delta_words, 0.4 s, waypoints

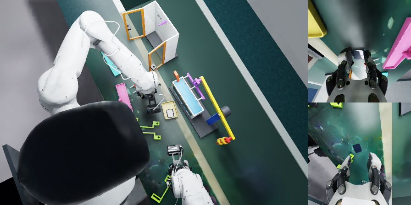R 113 1106 -41, -3 97 25, 99 0 13, 50. L -37 1197 325, 0 100 -1, -98 0 -21, 34. Camera 1213, 0 97 23, 100 0 0

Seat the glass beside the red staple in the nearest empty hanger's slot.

R right 0 close 1 L right 2 up 19 near 26 tipnear 2 ccw 14 tipright 1 close 7
